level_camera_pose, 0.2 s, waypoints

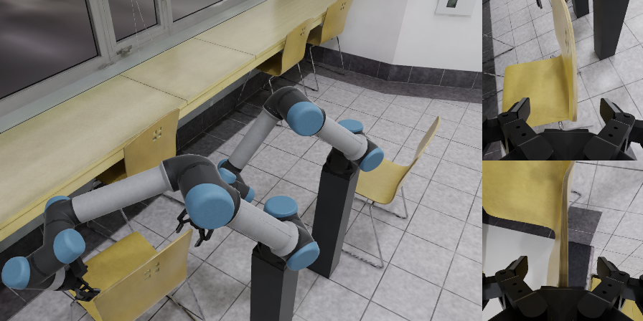R -206 1228 1072, -52 73 -44, 80 24 -54, 85. L -461 1083 779, 32 80 51, 59 25 -77, 85. Camera 1249, 0 62 78, 100 0 0
R448807518448573456580524446085 L385771445532580551559525423085

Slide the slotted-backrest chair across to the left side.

R449806519448573456580524445085
